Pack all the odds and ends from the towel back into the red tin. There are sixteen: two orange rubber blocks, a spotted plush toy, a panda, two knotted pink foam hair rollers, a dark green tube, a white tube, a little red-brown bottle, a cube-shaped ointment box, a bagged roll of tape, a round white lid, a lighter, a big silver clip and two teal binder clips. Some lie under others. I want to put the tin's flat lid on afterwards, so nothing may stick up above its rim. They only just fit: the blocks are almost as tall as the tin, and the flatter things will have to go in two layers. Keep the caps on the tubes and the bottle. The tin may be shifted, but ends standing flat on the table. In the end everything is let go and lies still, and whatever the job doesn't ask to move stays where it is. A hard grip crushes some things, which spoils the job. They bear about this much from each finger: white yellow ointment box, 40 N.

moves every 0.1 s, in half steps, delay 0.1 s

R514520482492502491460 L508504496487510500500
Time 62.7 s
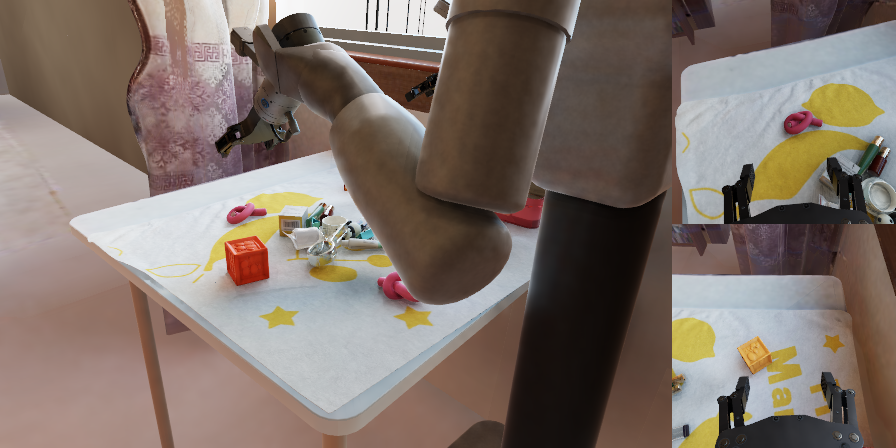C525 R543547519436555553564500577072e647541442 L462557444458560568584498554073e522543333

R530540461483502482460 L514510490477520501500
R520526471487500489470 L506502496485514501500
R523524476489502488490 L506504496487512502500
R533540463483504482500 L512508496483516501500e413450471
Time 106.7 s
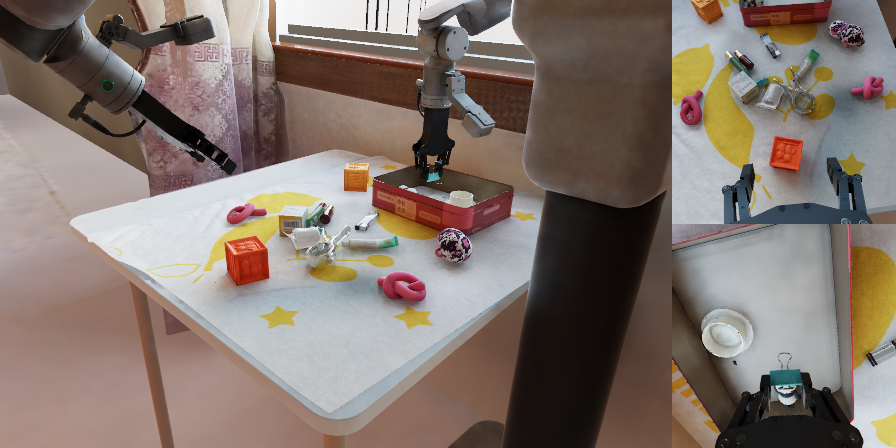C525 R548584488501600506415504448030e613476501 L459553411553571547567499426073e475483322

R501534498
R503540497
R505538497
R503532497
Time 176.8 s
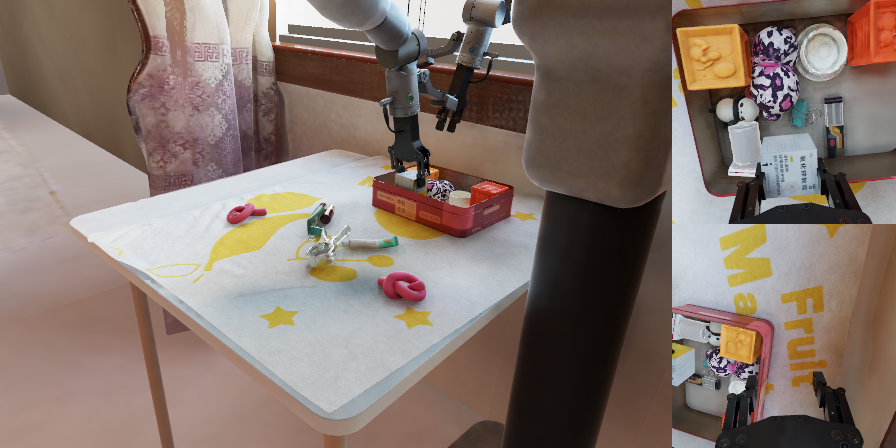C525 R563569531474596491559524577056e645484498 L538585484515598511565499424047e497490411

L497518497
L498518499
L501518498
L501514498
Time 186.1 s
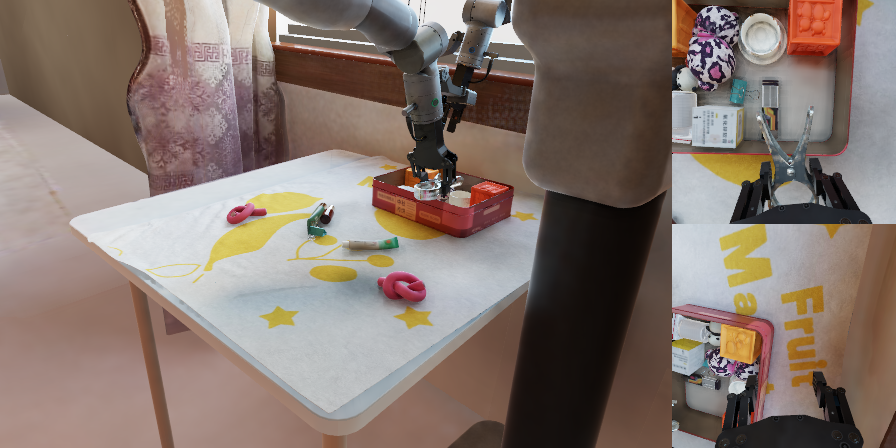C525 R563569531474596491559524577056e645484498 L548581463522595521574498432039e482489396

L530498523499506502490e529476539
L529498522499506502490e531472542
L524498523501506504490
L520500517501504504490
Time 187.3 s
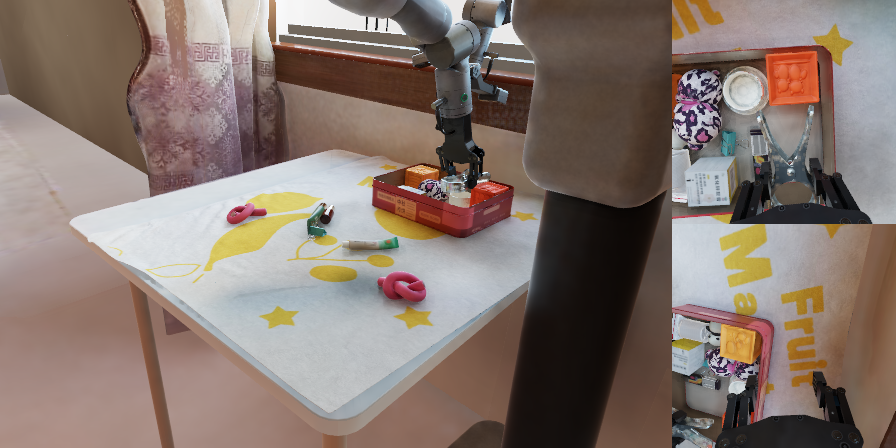C525 R563569531474596491559524577056e645484498 L561581470521596517567498426039e495485410

hold
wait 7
L496506499504508506490
L491512495509518511490
L499518489504512508490
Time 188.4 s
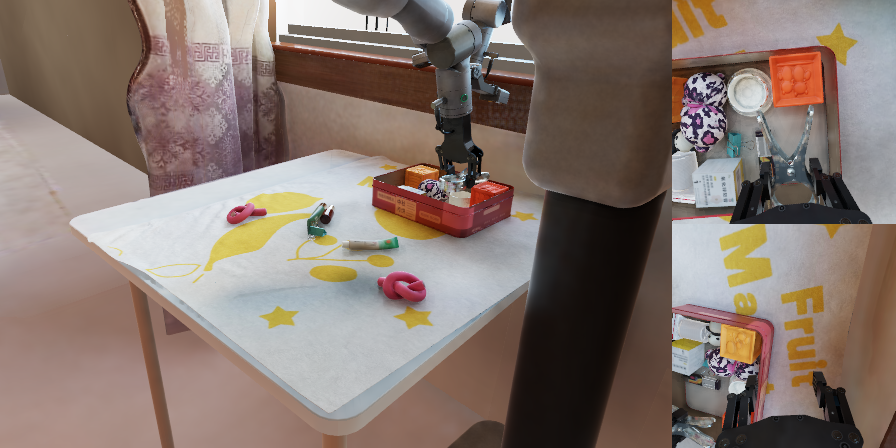C525 R563569531474596491559524577056e645484498 L560581471519596520564503423039e495484411

L501520492
L501530496
L501540498
L504540495
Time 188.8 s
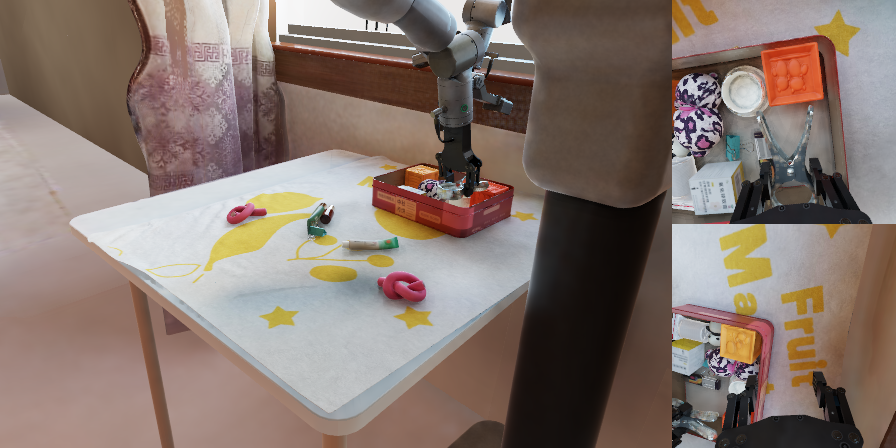C525 R563569531474596491559524577056e645484498 L560586471517596520561506421039e496485412

L502534494
L501522496
L501520496e500526494
L503520497e500528494
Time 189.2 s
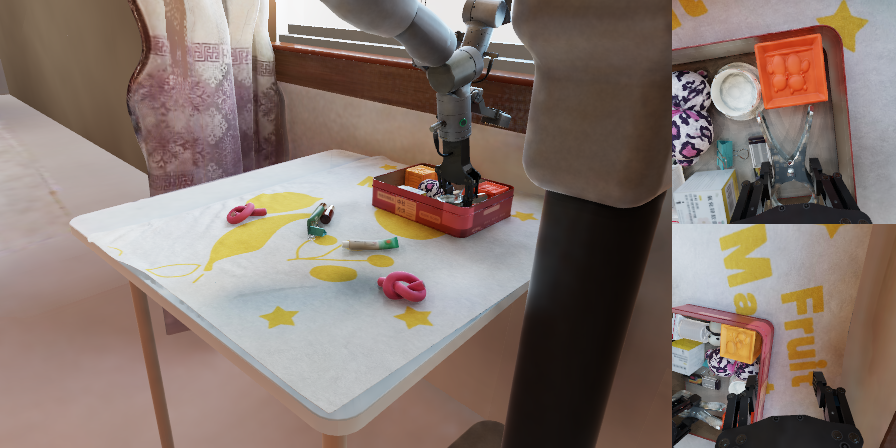C525 R563569531474596491559524577056e645484498 L560591471517597520561506421039e498488412

L504520493
L501512496
L503512497
L504514495
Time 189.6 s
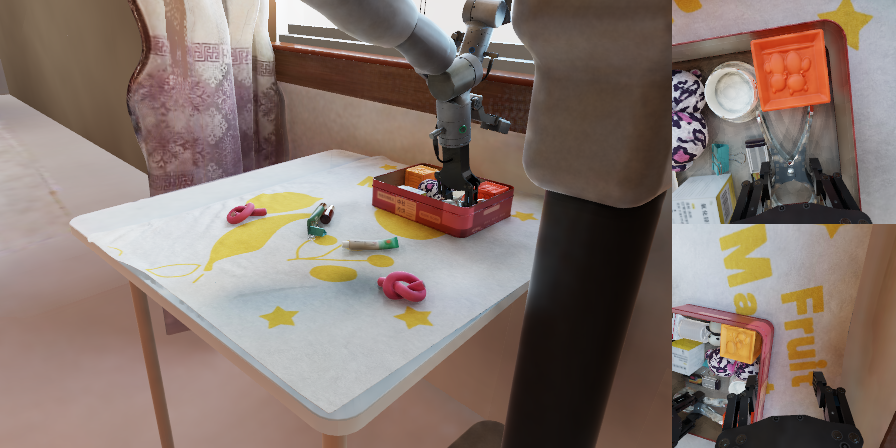C525 R563569531474596491559524577056e645484498 L560594471517597520561505421039e498492411

L504516493
L504512495500500500514e498520493
L503508497500500500507e498520493
L504504495
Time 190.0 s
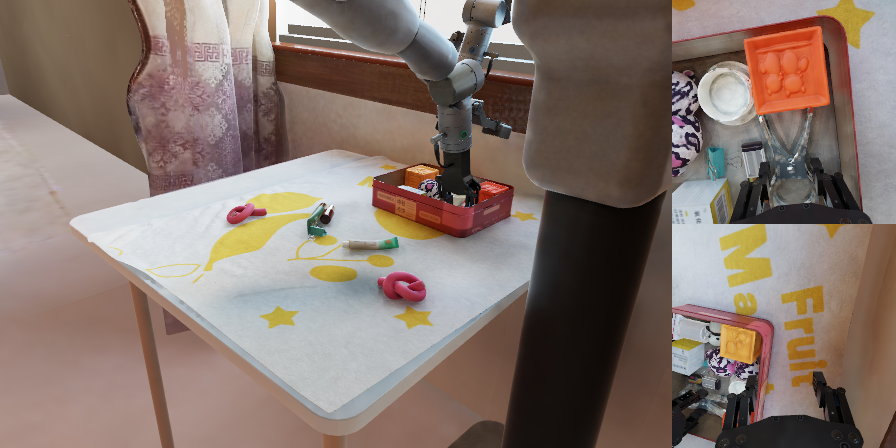C525 R563569531474596491559524577056e645484498 L561596470517596520561506421047e498494411

L501502496
hold
hold
L499502497
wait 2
L501480498
L501458498
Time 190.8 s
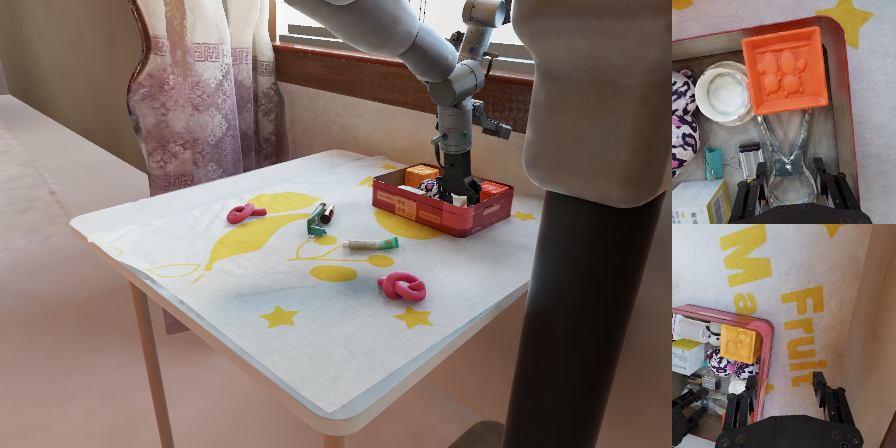C525 R563569531474596491559524577056e645484498 L561596470517597520561505421046e497494410

L480430502498494499500
L460416501494486500500
L440442503493482502492
L432474501493482502492
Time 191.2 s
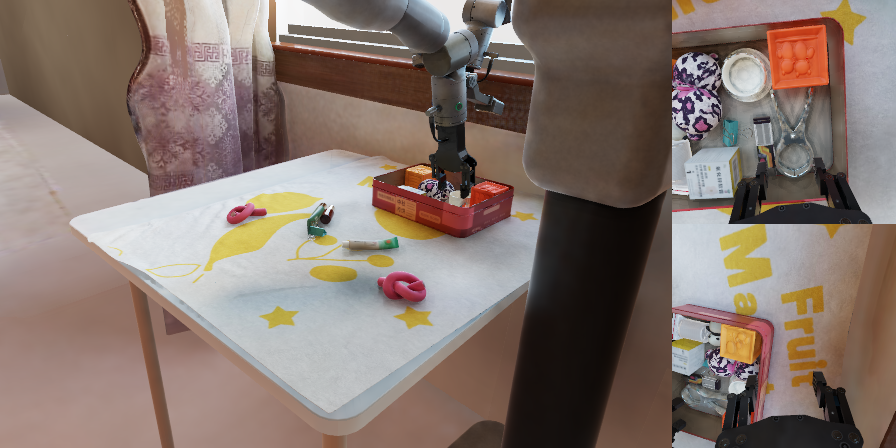C525 R563569531474596491559524577056e645484498 L555583469516597517567502425044e493489408

L427490497493482502487
L453492502496488501491e489460496
L454496500496488501494e492456499
L433498499494486504500
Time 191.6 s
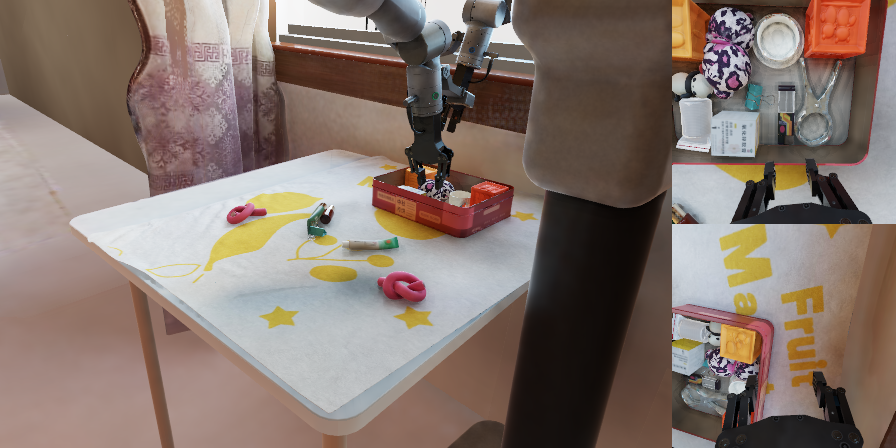C525 R563569531474596491559524577056e645484498 L544581468514598514574499433031e488484405

L421502497492480504500
L452500499495488503500
L452500499495488503500e495470496
L438500497495484503500e495464496
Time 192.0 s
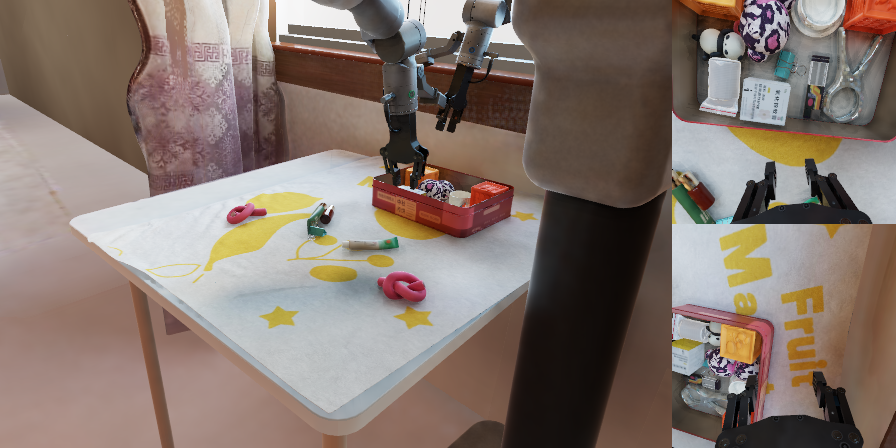C525 R563569531474596491559524577056e645484498 L532581468511599511581497441030e486480403

L418500500494482504500
L448500498497488503500
L449500500497488503500
L441500495493484502500e499478497
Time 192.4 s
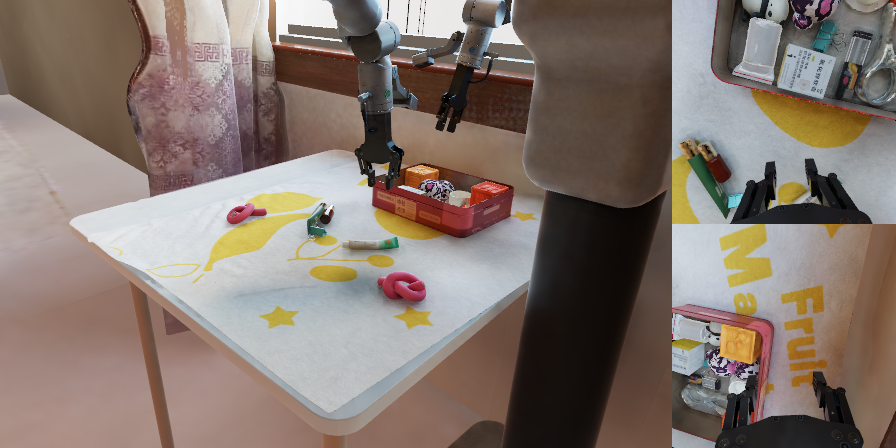C525 R563569531474596491559524577056e645484498 L520581467508599508586497450030e485476401

L421500497492480504500e501474498
L447498502496488505500
L452502499497488503500
L438504497495484503500
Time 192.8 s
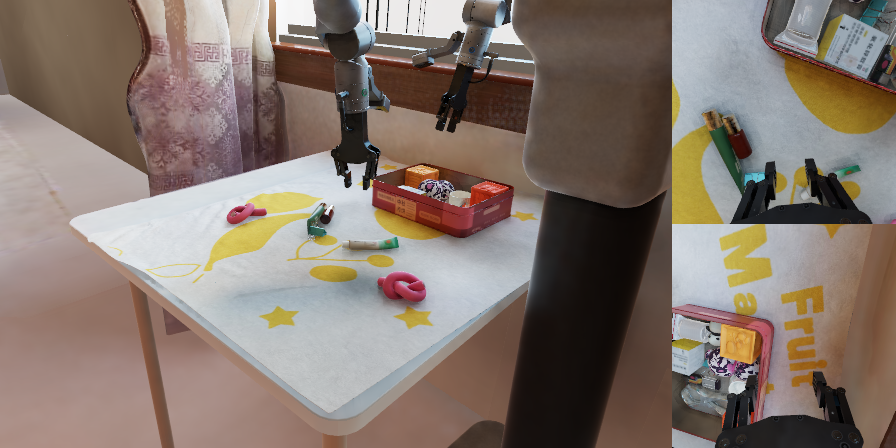C525 R563569531474596491559524577056e645484498 L509581467506600505591497459030e484473401

L428506495494482504500e503486503
L453506497496488505500e508484507
L460506500498490506500
L464512501497490503500
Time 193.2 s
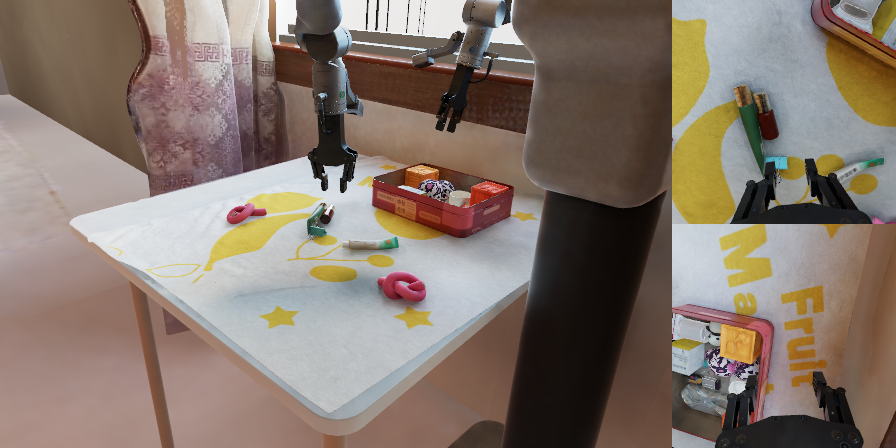C525 R563569531474596491559524577056e645484498 L498582466503600502595498469030e485471401

L467514498497492501500
L475512498497494501500
L480510498497494501500
L484508499
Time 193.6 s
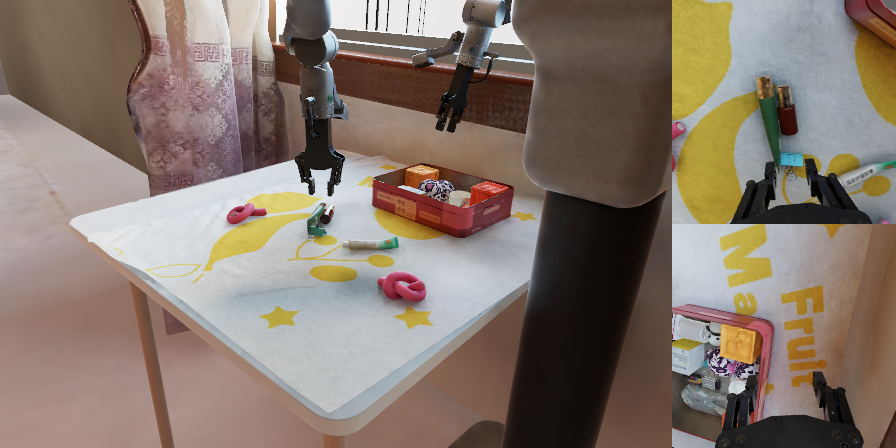C525 R563569531474596491559524577056e645484498 L492584466502600501597498474030e485473402

L488508498497496501500
L487508500
L488508498499496502500
L488506498499496502500
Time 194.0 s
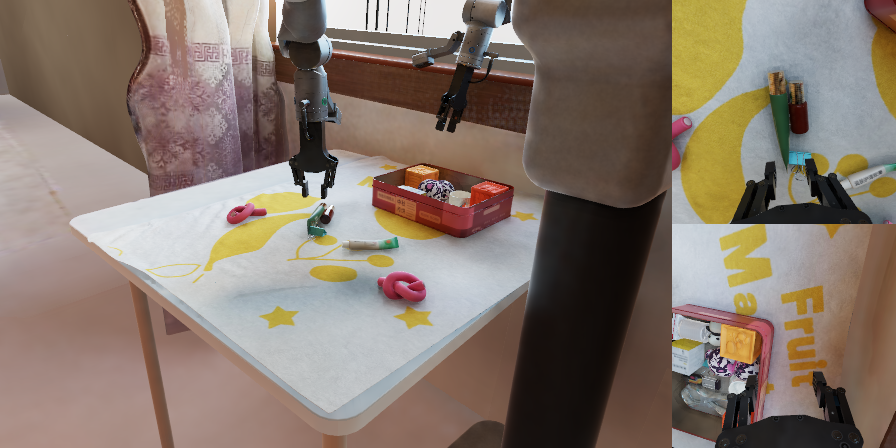C525 R563569531474596491559524577056e645484498 L489586466501600500597499477030e485474402

L492504498
L496502499
hold
hold
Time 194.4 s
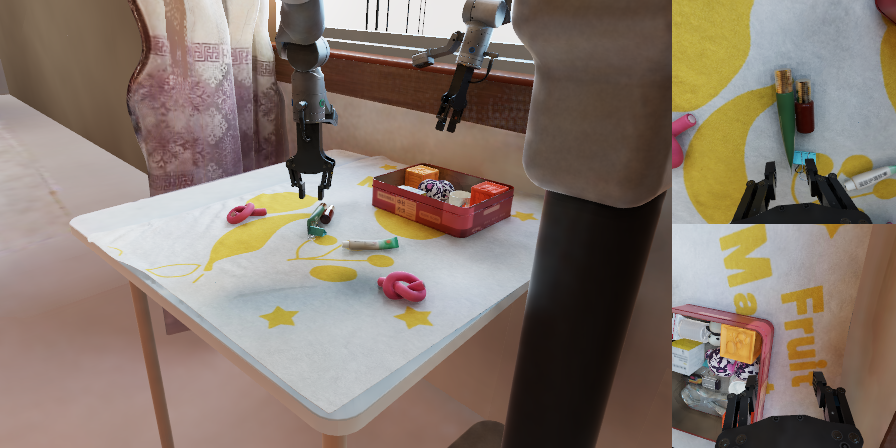C525 R563569531474596491559524577056e645484498 L488586465501600500598499478030e485475402

hold
L501524498
L501540498
L503544497
L502528501500498500500
L502522501
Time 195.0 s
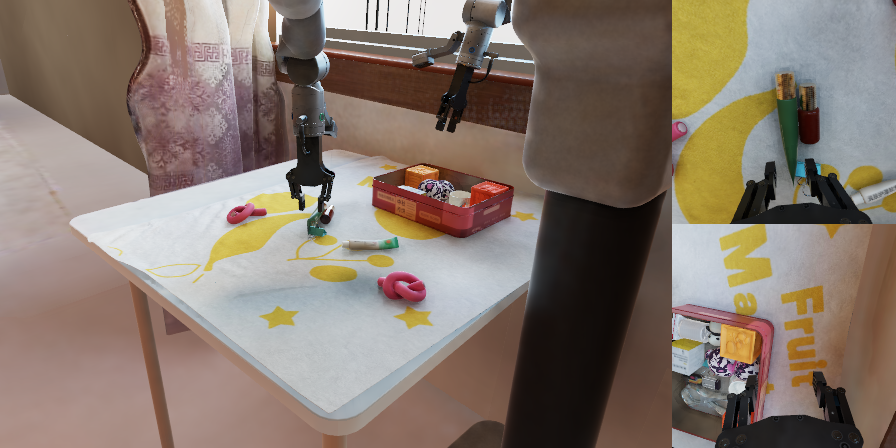C525 R563569531474596491559524577056e645484498 L488593465500600499598499479030e487479403

L502522501
L502520501
L502518501
L502516501
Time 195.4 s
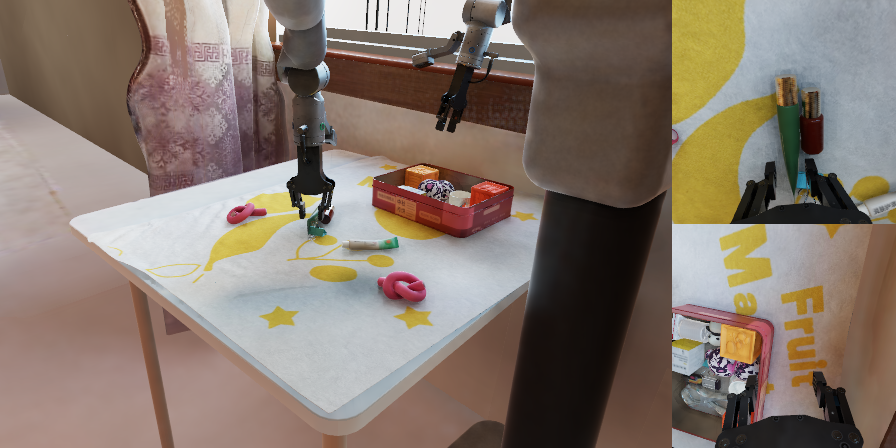C525 R563569531474596491559524577056e645484498 L488597465500600500598499479030e487482404

L502514501e501520498
L502514501e501522498
L504510501
L500506500501500498492
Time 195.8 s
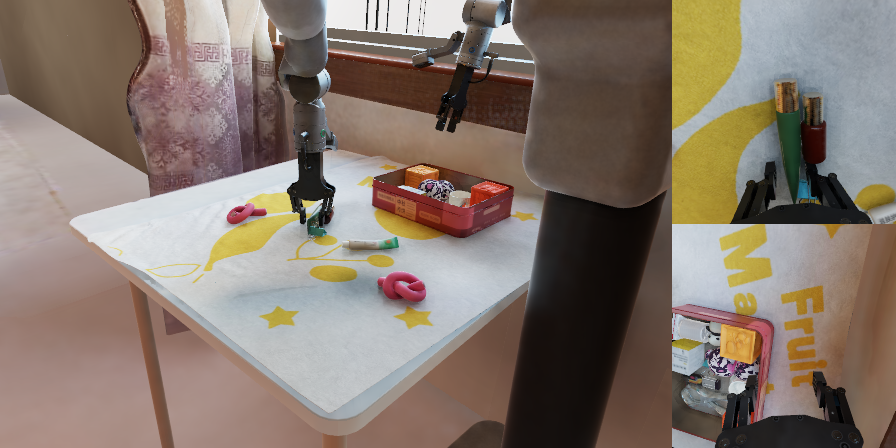C525 R563569531474596491559524577056e645484498 L488599465500600499598500479030e488485404

L499502502500500500492
L500502500500500500484
L502500501500500500485
L502500501500500500488
